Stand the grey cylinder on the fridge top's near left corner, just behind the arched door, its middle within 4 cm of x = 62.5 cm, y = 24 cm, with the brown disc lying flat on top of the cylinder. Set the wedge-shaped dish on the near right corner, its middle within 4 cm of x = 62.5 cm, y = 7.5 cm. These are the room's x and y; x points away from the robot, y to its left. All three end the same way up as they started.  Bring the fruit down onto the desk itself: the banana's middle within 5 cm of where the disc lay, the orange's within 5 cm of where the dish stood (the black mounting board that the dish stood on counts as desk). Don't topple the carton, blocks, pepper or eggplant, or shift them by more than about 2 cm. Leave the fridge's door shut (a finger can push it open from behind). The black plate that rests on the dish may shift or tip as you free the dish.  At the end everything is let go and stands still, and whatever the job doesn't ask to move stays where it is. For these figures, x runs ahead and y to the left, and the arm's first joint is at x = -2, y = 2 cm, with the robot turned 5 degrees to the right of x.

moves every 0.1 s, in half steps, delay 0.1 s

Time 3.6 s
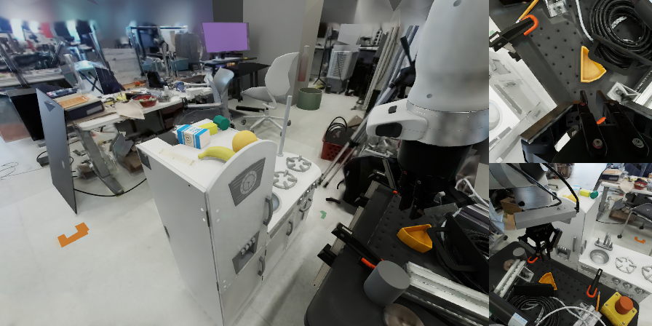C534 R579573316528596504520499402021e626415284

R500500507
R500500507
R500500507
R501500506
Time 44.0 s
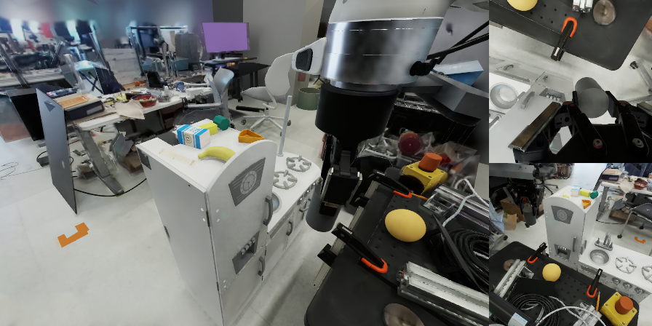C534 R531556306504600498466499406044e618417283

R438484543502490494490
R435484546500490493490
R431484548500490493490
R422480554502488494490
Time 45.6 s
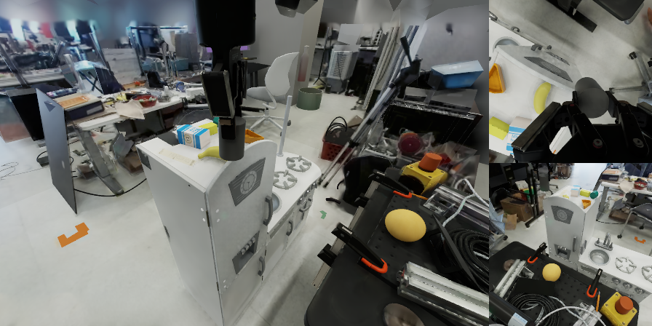C534 R493537326504600497483498402044e599426295

R427532553503492492490
R428550551504492493490
R431564551504492493490
R432570549504490493490
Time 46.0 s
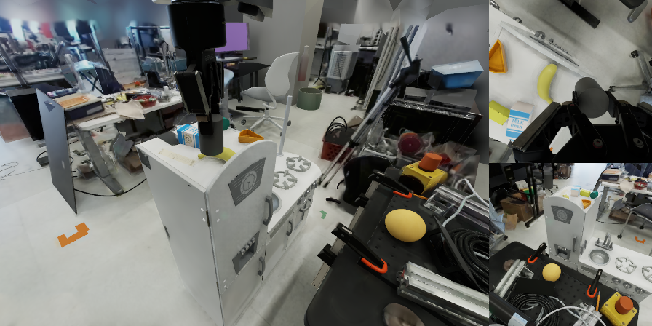C534 R484539332504600497487498401044e590433300

R440566545504492493490
R453566536504494493490
R467564529504496493490
R477560521506496494490
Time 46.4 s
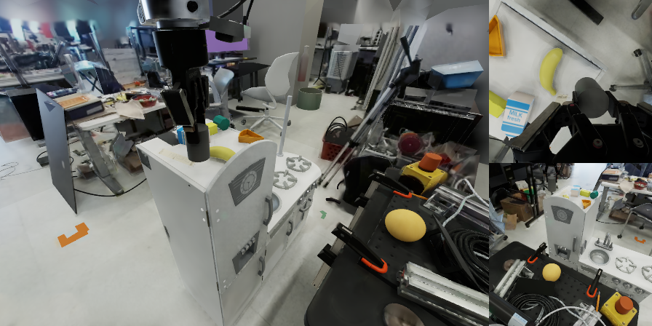C534 R477546336504600497490497401044e583440303

R484556518506496494490
R486550517506496494490
R487542516508498495490
R487540516508498495490
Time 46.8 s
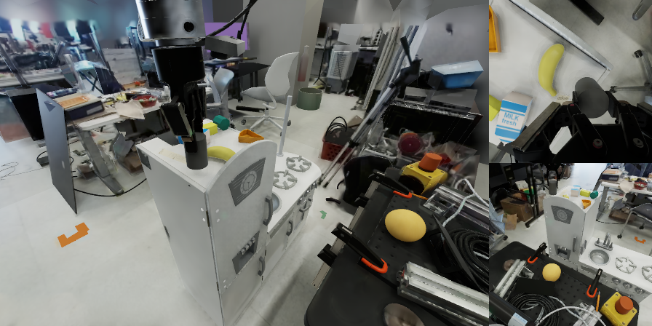C534 R475550337506600496490497401044e581444305

R490540515508498495490
R491544513507498497490
R491544513507498497490
R491540513508498498490
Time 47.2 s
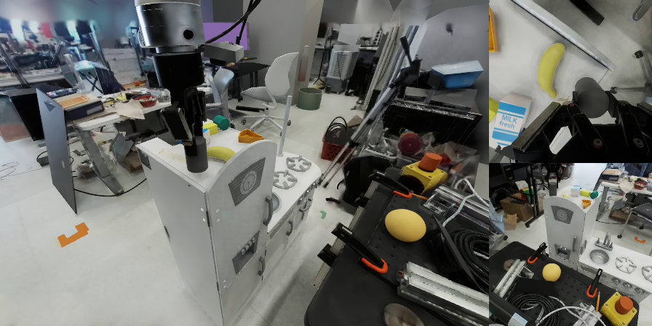C534 R475553337506600496490496401044e580445305

R491534513508498498490
R491530513508498498490
R492526512508498498490
R492526512508498498490
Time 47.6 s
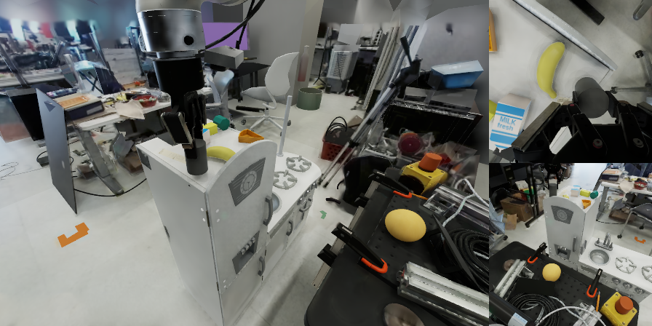C534 R475554337506600496490496401044e579446306

R492526512509498497490
R493524510507498497490
R492518505
R493508503
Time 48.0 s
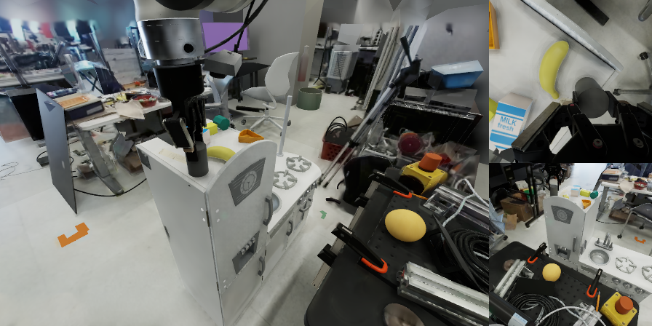C534 R474557339507600499492499400044e578447305

R496500502
hold
hold
hold
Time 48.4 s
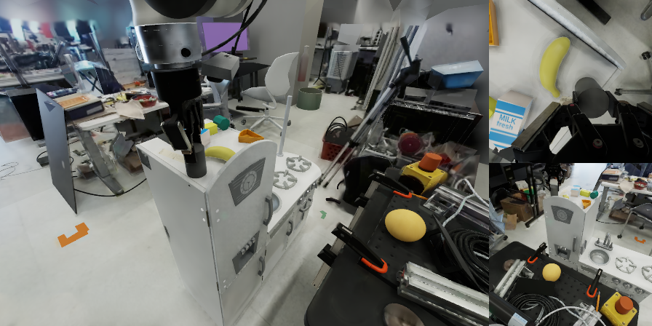C534 R473557339507600500492500400044e577448305

hold
hold
hold
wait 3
R504498498500500500518
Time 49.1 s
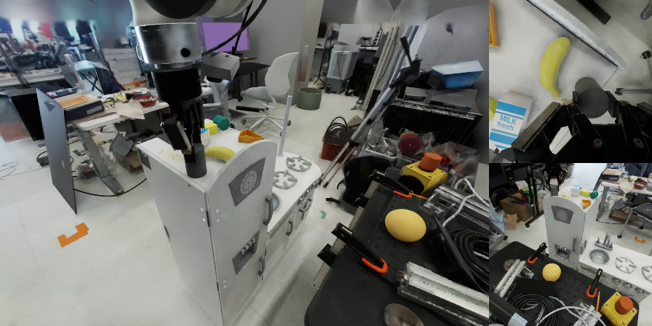C534 R473557339507600500491500400044e577448305

R504498498500500500518
R504498498500500500518
R504498498500500500517
R504498498500500500509
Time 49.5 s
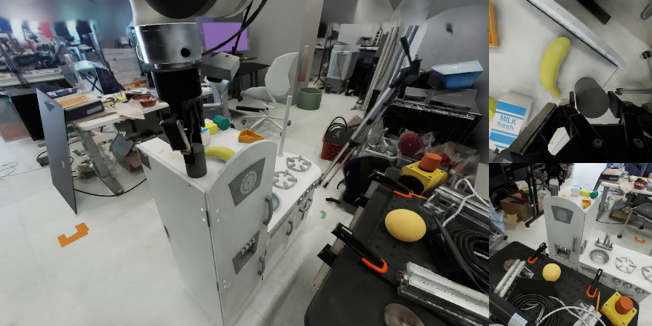C534 R473557339507600500491500400057e577448305

hold
hold
hold
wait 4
R502474501
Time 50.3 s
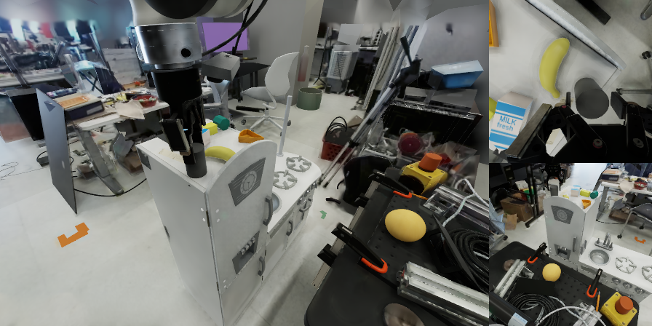C534 R474557339507600500491500400062e577448305

R502450501
R524446485500494500516
R548450467498490499516
R565462454498486499514
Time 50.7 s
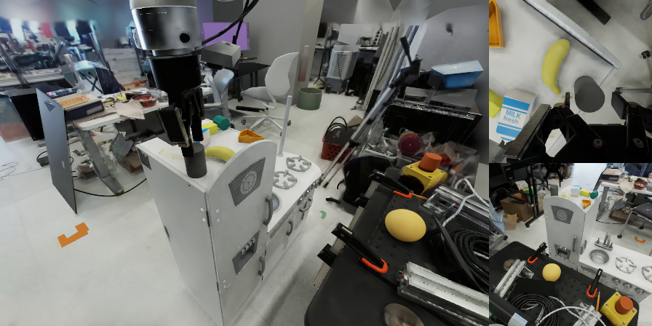C534 R474552338506600500492501400069e580445304

R582482448497482501505
R587496447498478503500
R590506446497476505500
R571508460497480505500
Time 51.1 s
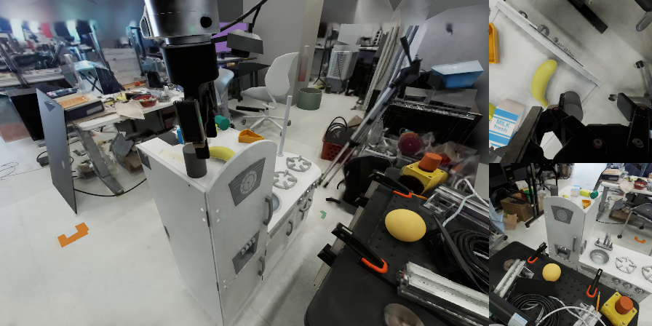C534 R484549330508600501499501400078e587436300

R570510462497482505500
R569512459497480505500
R574514453497478508500
R557510463497482508500
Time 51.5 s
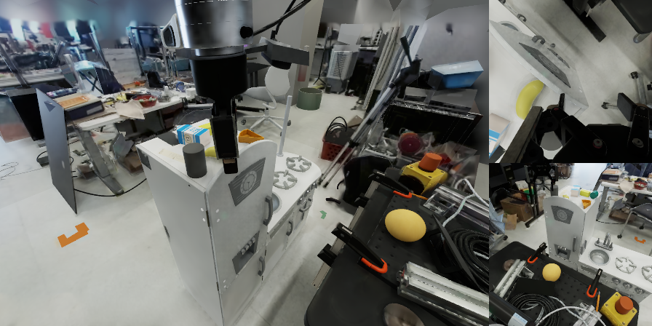C534 R495552323508600501507500400078e594430297

R558510462497484508500
R561512461496482507500
R567516455496480507500
R552512464496484507500
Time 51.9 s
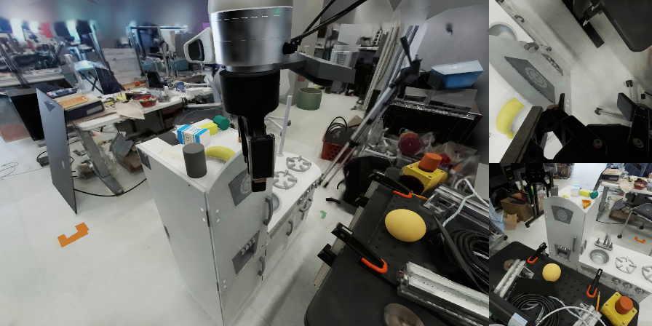C534 R505555317507600502515501401078e600425293

R551512462496484507500
R552512460495482508500
R558518454495482508500
R545512465495486508500
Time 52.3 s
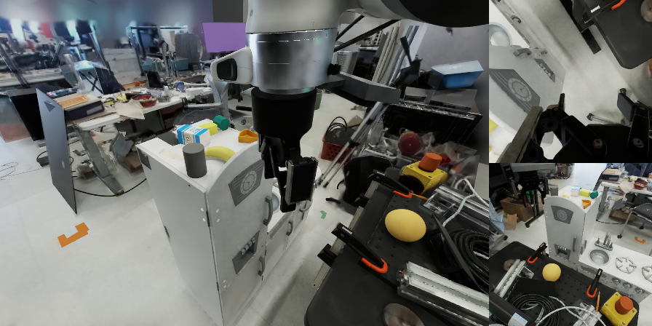C534 R515559310507600502523500403078e605422290

R547510464496484509500
R549510461496484509500
R558514454495482508500
R543508463496486507500
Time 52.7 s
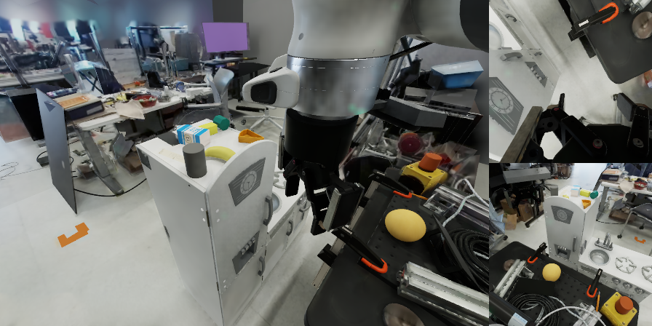C534 R525563304506600502530500405078e609420288

R543508463497484508500
R544510462496484509500
R551514454496482509500
R538508463497484508500
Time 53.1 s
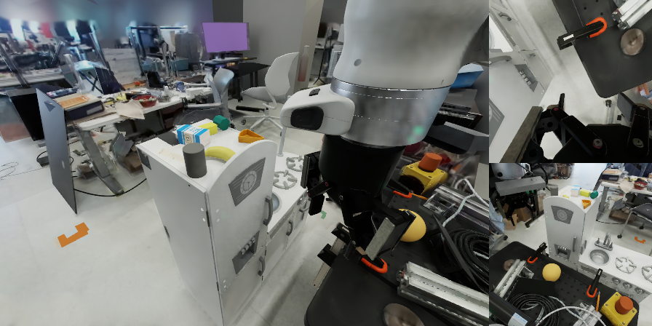C534 R534567297506600501537499407078e613418285

R539508461497484508500
R540508457497484508500
R546512451496482509500
R532506461496484509500
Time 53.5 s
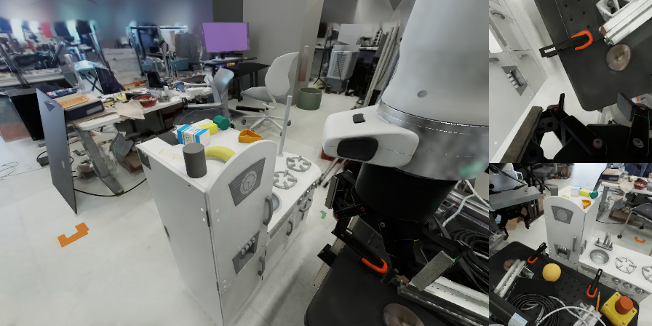C534 R544571291505600501543498410078e616417282

R534506462499484509500
R529504466499486509500
R527504465499486509500
R521502468499486509500
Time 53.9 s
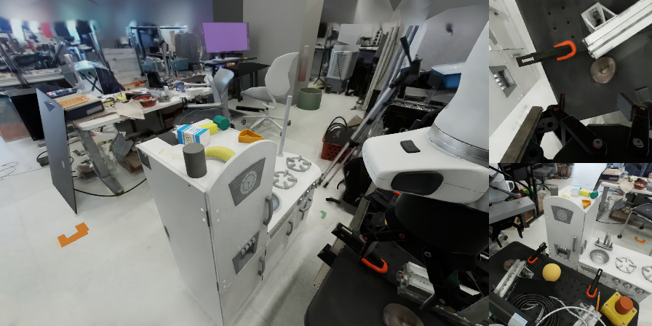C534 R553575285504600501549498413078e618417280

R513500473499488509500
R504496479499490509500
R499494483499492509500
R493492486497492508500
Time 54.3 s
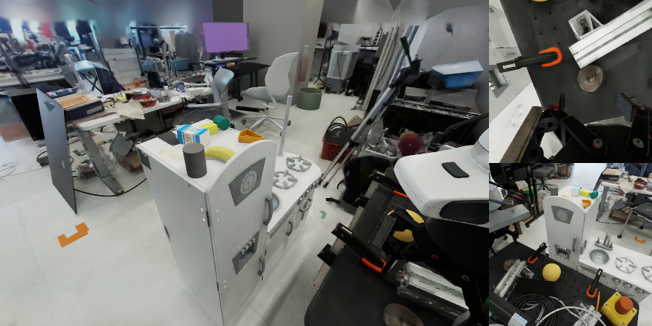C534 R559577281504600501553499415078e619416278

R489492488497492508500
R486492489499494509500
R486492489500494507500
R487492487500494507500
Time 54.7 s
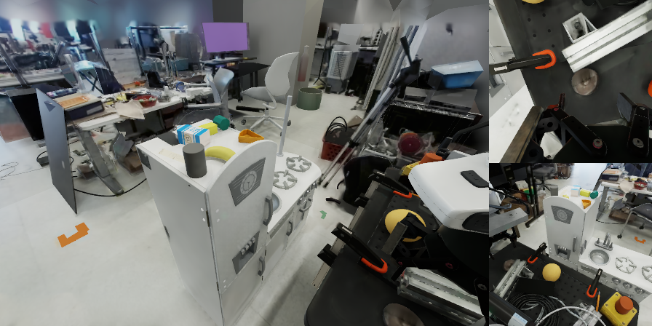C534 R562578279503600500555498417078e620416277

R482490491500496507500
R477488495500496507500
R473488497500498507500
R471486498500498507500
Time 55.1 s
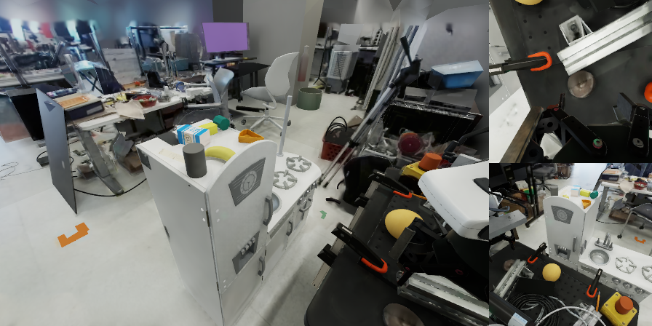C534 R564579278503600500557498418078e620416277

R471486498500498507500
R471486498498498506500
R473488497498498506500
R479492496
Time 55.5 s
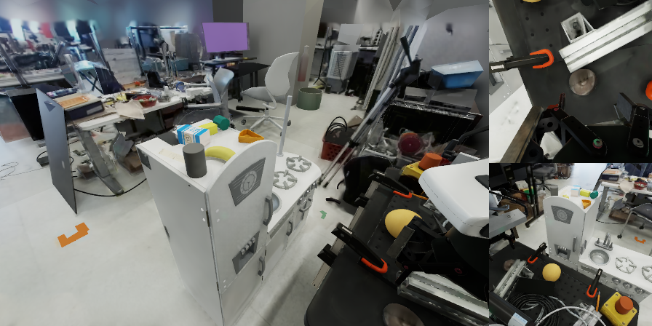C534 R562578278502600501557500418078e620416277

R487496498
R494500498
hold
hold
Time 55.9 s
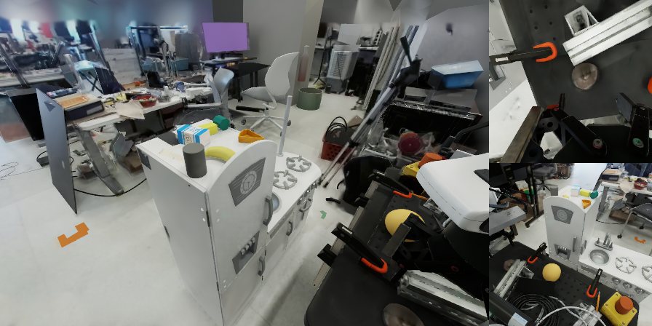C534 R560577278500600500557500418078e621416276

hold
hold
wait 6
R506522499
R510540499
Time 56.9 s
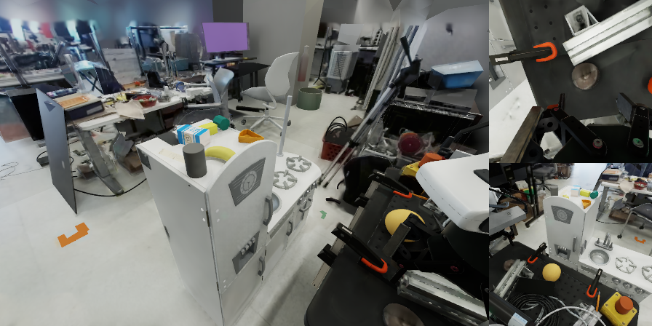C534 R560577278500600500558500418078e620416277

R513568502
R518590505
R518586502497506498500e369550529
R514586497497506498500e369556503
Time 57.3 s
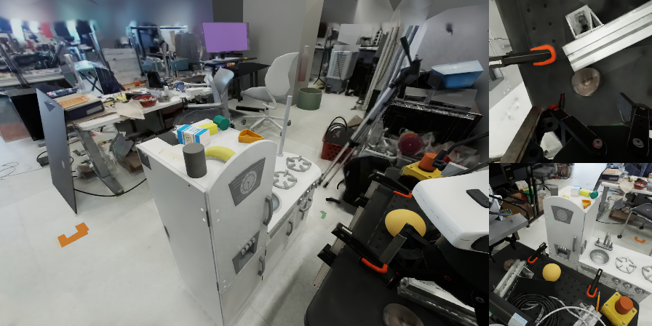C534 R562584278499600501559501419078e611419281

R506580494
R499560494
R495544497
R494526498
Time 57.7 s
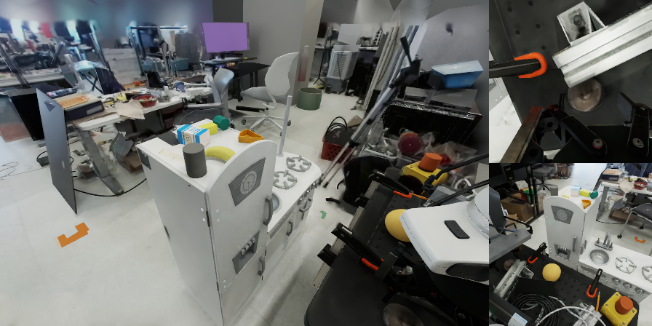C534 R564594278500600500558500419078e596425281

R494514501
R497506501
hold
hold
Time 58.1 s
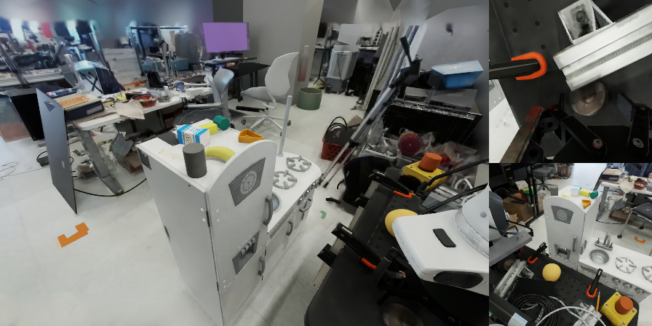C534 R563596278501600500558500419078e592428280

R501502496
R501502496500502500460
R501502498500502500460
R498502499500500500460
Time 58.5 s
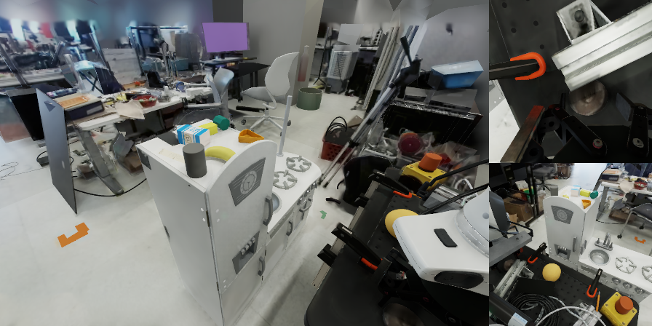C534 R563596278500600500557500418070e592428280

R500500500500500500460
R500500500500500500460
R500500500500500500460
R500500500500500500460
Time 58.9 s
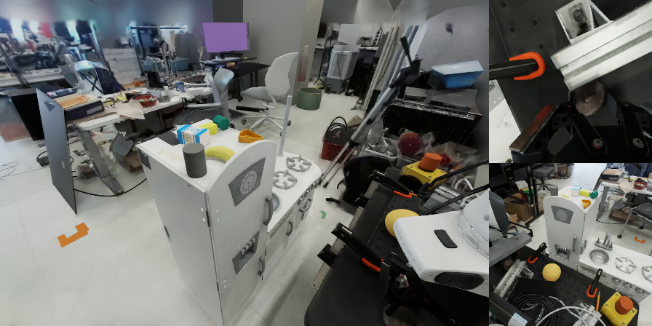C534 R563596278500600500557500418050e592428280

R500500500500500500460
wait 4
R500480500
R500460500
R494426506
R487392516
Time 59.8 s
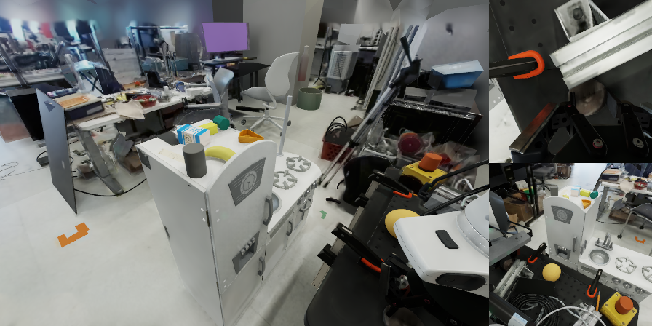C534 R563595277500600499557499418050e594427281

R479388532e668426506
R479394551e654436476
R496420550507496500490e621452464
R511446538508494498490
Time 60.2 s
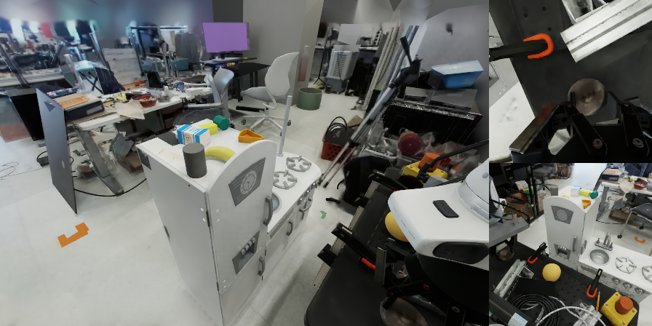C534 R556585277499600497555498417050e606421285

R524470525507494497490
R527484520505496496490
R524488518
R521490516
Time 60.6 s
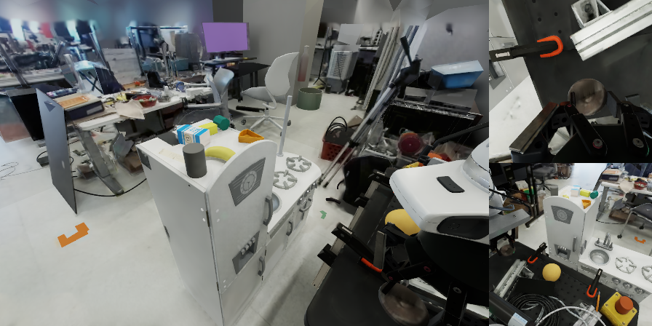C534 R556581279499600498556499417050e613418282

R515488514
R508490510
R504494505
hold
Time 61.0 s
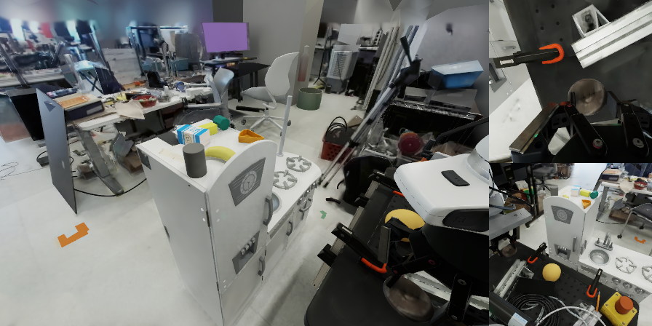C534 R558579281500600500557500418050e616417281

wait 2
R497502498
R497502498
R497502498
R497502498
R497502498
R497502498
R497502498
R479494510498504499490
R461486523498510499490
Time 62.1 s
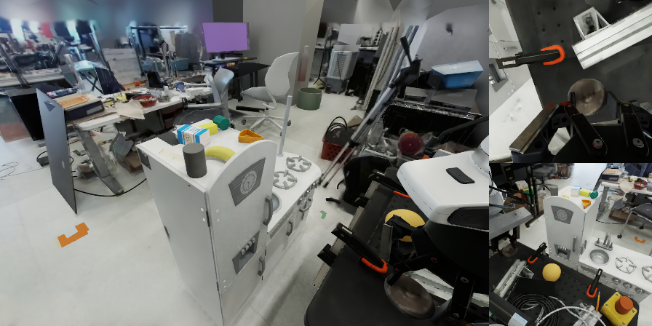C534 R559579281500600500557500418050e617417280

R441476536500514500490
R429468547500516500490
R426466552500518500490
R424466555500520500490
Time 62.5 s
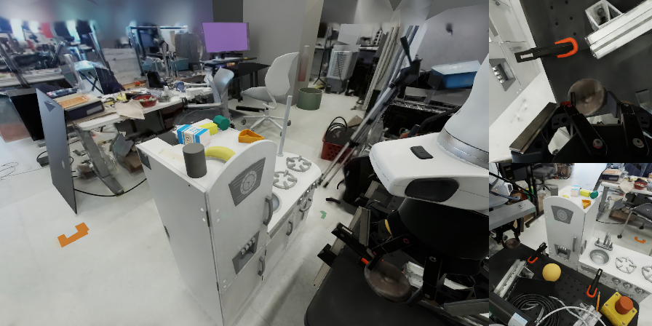C534 R551575286500600500552500415050e617417281

R425466554498522499490
R423468552498522499490
R445482536498518499490
R444484535498518499490
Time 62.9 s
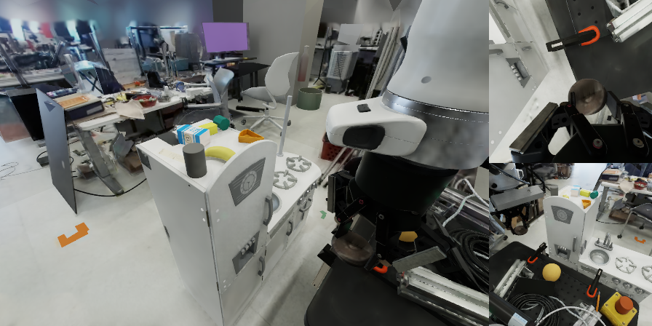C534 R540569294499600500545501411050e617417282

R440486537499520497490
R430480545499522497490
R444488538499516497490
R441488543499516497490
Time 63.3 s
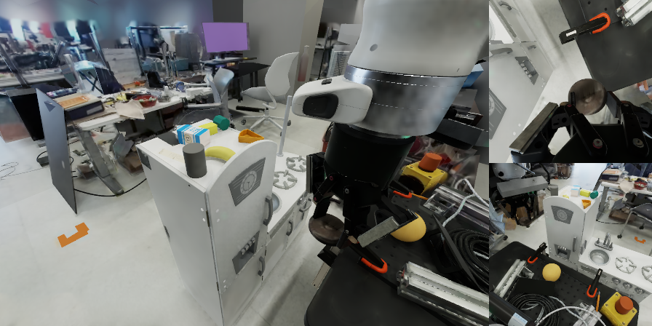C534 R531564299499600500538500407050e615418284

R439488546501518496490
R428482551502522497490
R444490542502516497490
R441490543501516498490
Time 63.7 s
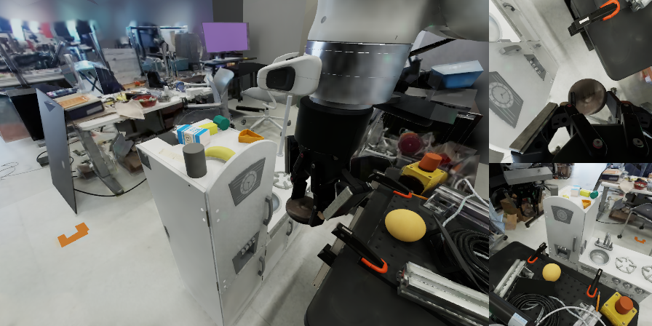C534 R523560305499600499530500405050e612419287

R438490548502518497490
R429484554502522497490
R444492545502516497490
R441494547502518497490
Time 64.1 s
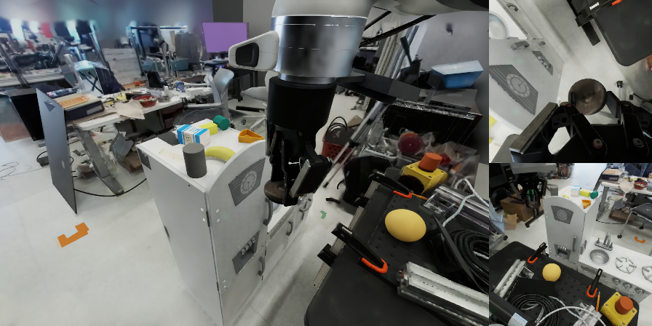C534 R514555311499600499523500403050e609420290

R437494550501518496490
R426488555502522497490
R442496546502516497490
R438496548502518497490
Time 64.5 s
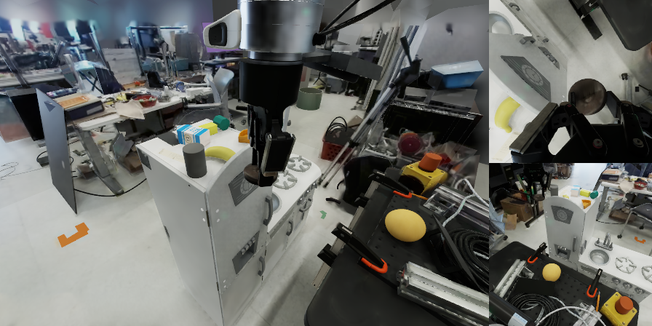C534 R505551317498600499516499401050e606422294

R434496550503518495490
R425492556503522495490
R440500545503516495490
R436502547503518495490
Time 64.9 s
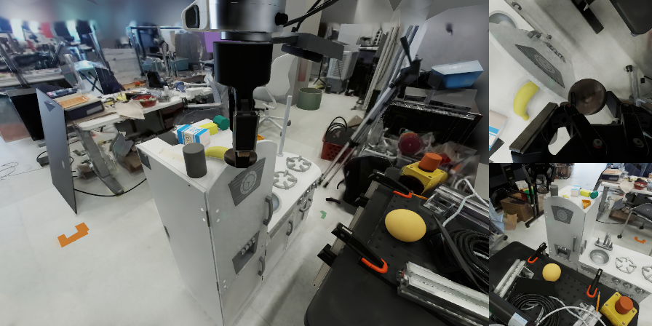C534 R497547323498600498508498400050e601425297

R432502549503520495490
R421496556505522496490
R437504545505516496490
R433508547505518496490
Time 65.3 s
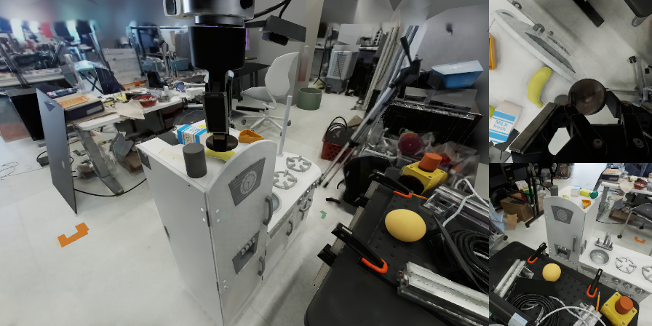C534 R488543329498600497500497400050e596429301

R432512549506518494490
R428512551506520494490
R435514546506518494490
R450532537506514494490
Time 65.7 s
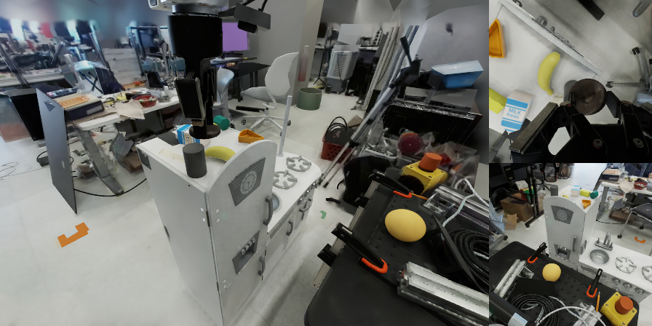C534 R480541334498600497493497400050e591434304

R463546528506510494490
R473554523506508494490
R480554520506508494490
R484548518508508495490
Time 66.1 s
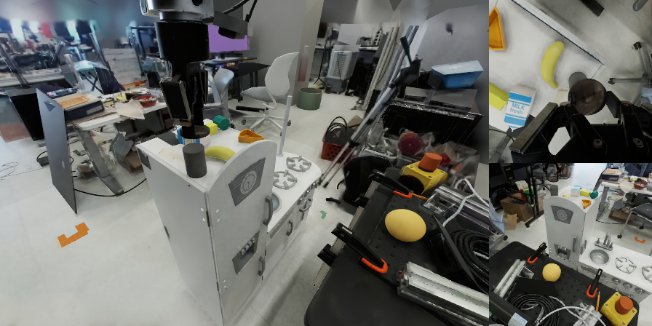C534 R475543337498600496490496401050e587439306

R487538516508506495490
R490536512508504495490
R490538512509504497490
R492540512509504497490
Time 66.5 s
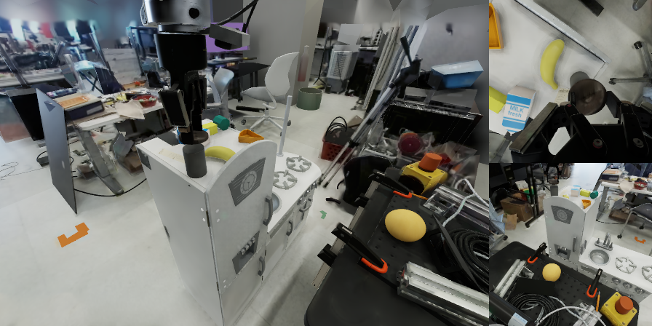C534 R474546338499600496489496401050e585441307

R492542512509504497490
R492536512508504498490
R490532512508504498490
R490528512508504498490
